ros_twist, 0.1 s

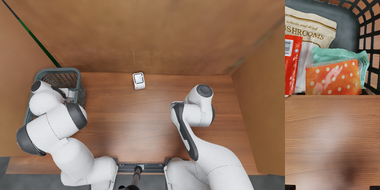R 326 -249 320, -2 2 -100, 0 -100 -2, 78. L 422 537 151, 4 -17 -99, 22 -96 17, 49. Camera 63 11 1179, 38 -1 -92, 2 -100 2

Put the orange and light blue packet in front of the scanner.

right_twist: {linear: {x: 0.000, y: 0.000, z: 0.000}, angular: {x: 0.00, y: 0.00, z: 0.00}}
right_gripper: {position: 0.078}
left_twist: {linear: {x: 0.003, y: -0.001, z: 0.004}, angular: {x: -0.01, y: 0.00, z: -0.03}}
left_gripper: {position: 0.007}
